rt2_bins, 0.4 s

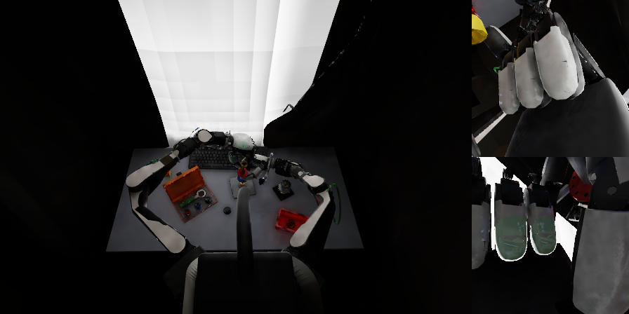R 416 -6 127, -67 72 19, -74 -68 -2, 22, tips 38 94 75, 40 49 83, 18 74 8, 34 71 -5, 48 69 -18. L 409 -9 248, -59 -31 -74, 42 -91 4, 30, tips 29 -96 89, 32 -43 96, 16 -73 20, 28 -76 2, 48 -71 -4. Camera -169 15 1170, 55 1 -83, 2 -100 0

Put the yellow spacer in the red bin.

0 129 127 128 128 128 127 116 127 132 129 128 124 130 128 128 128 128 128 128 128 128 128 94 109 117 120 127 128 214 128 128 128 128 128 128 128 128 128 128 128 128 128 128 128
